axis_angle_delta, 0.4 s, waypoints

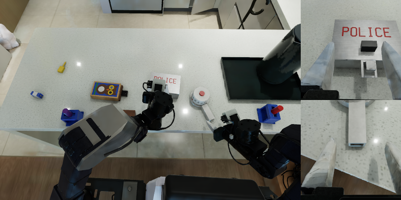R 303 -182 37, 74 32 -59, 39 -92 0, 58. L 405 56 106, 92 -10 -38, -10 -99 1, 53. Camera 72 74 691, 43 2 -90, 4 -100 0

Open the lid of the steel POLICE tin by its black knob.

right position: 0.0 0.0 0.0; gripper: 5.7
left position: -0.2 -2.2 -2.9; rotation: 0.58 0.63 -0.52 1.1; gripper: 5.2
